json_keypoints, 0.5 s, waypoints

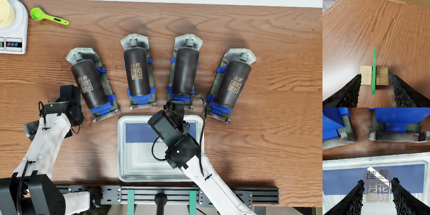R 275 -28 87, 27 8 -96, 0 -100 -8, 35. L 246 409 83, -25 74 -62, 94 34 2, 42. Camera 301 6 851, 4 0 -100, 3 -100 0
{"right": {"points": [243.0, -37.7, 202.6, 275.2, -0.9, 89.5, 274.9, -55.9, 85.0]}, "left": {"points": [276.0, 320.0, 157.8, 275.0, 419.5, 83.9, 216.6, 398.6, 82.5]}}

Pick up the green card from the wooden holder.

{"right": {"points": [344.3, -67.2, 273.7, 392.6, -31.8, 166.5, 391.1, -83.1, 161.3]}, "left": {"points": [269.2, 329.6, 139.0, 265.9, 428.1, 64.0, 208.1, 408.2, 65.3]}}
